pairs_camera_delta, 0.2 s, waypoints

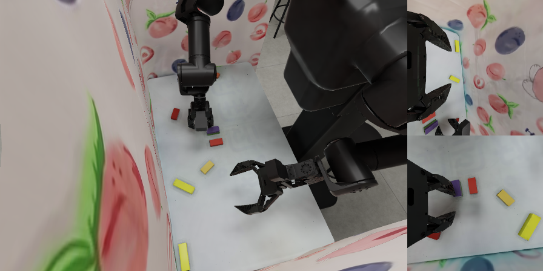R -13 -37 1074, 1 49 87, -100 5 -1, 54. L 77 179 735, -83 32 46, -9 -89 45, 95. Camera 972, 0 -48 -88

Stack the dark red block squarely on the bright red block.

R: position x=-60 y=-43 z=+25 rotation rx=+0.9 ry=+2.8 rz=+6.5 grip=-2
